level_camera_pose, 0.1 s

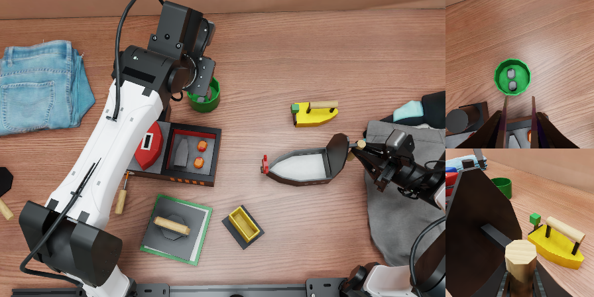R 292 759 278, -75 23 62, 64 -1 77, 17. L -54 646 402, 17 83 53, 94 1 -33, 27. Camera 893, 0 94 34, 100 0 0
R573690320425523562564499577017 L486662351517583553594501467027

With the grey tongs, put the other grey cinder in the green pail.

R573690320425523562564499577000 L485660340515581556596501473026
